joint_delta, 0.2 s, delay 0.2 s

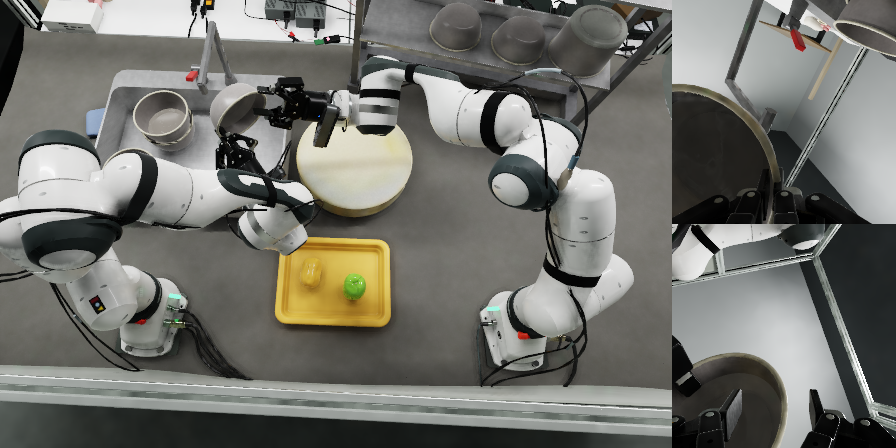R joints 30 38 19 -91 120 108 143, 420 201 412, -19 92 35, 33 -28 90, 60. L joints -53 7 -17 -144 81 70 4, 382 306 331, 78 59 18, -48 76 -43, 8. Camera -190 7 1220, 35 0 -94, 4 -100 1

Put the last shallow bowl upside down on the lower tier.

R515523502550508533534499 L502502502500505508490492
